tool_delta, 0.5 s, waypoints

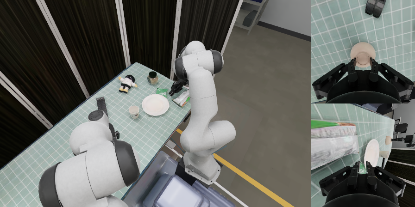R 118 997 843, -65 61 -45, -50 -79 -35, 22. L -270 976 422, 0 100 0, 79 0 62, 45. Camera 1049, 0 80 60, 100 0 0

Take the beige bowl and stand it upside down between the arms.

R498499504500500501500 L501500501500500500517
